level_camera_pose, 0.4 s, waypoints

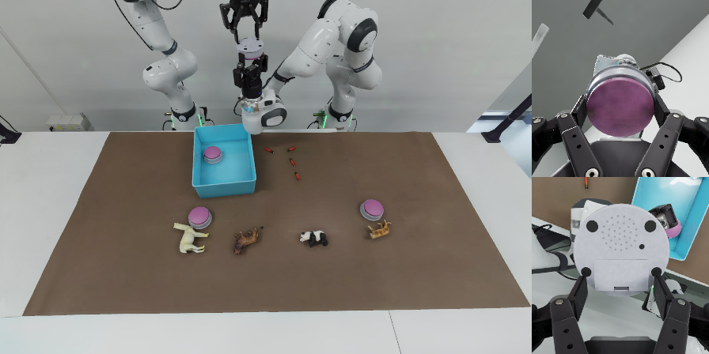R -52 390 820, 4 100 -5, -92 2 -38, 66. L -41 412 792, -1 -100 0, 65 0 76, 79. Camera 891, 2 81 58, 100 -2 0
R487597455504600495408502462066 L490603448499400500565500576079

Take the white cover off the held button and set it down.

R487597454504600495408502462044 L490603448499400500565500576039
